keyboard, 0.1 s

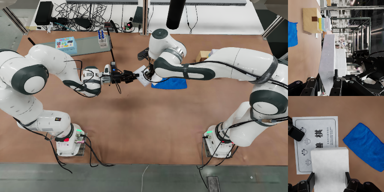R 80 854 517, 0 100 0, 77 0 64, 59. L -25 892 536, 100 -1 8, -1 -100 0, 25. Camera 1159, 2 91 40, 100 -2 0

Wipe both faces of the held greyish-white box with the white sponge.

R> a1 r13 s1 e1 x39 L> x25
